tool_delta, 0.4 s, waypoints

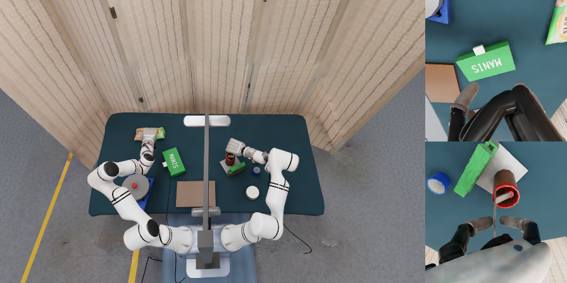R 143 1236 628, 15 95 28, -91 2 41, 11, tips 14 97 112, 5 113 148, -8 78 94, -25 81 77, -43 76 77. L -310 1175 653, 30 95 2, -7 0 100, 54, tips 23 88 127, 44 133 144, 34 76 79, 51 74 70, 61 80 51. Camera 1396, 1 87 49, 100 -1 0

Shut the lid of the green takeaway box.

R500501499500500500527t499498508i500510503 L500500500500500500506t500501499i500499500
